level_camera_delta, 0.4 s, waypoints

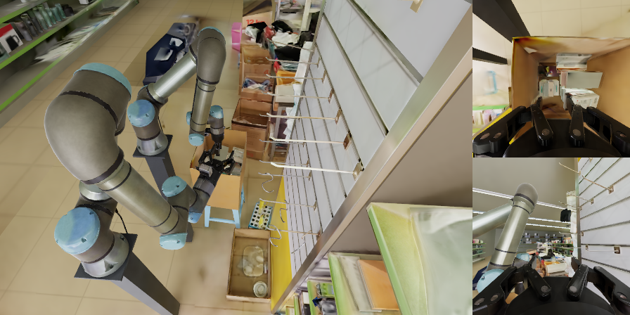R -49 719 686, 39 -18 90, 92 0 -40, 80. L -105 1068 1001, 0 100 0, 15 0 99, 57. Camera 2009, 0 75 66, 100 0 0

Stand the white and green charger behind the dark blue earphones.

R500500500 L498496500500500500499
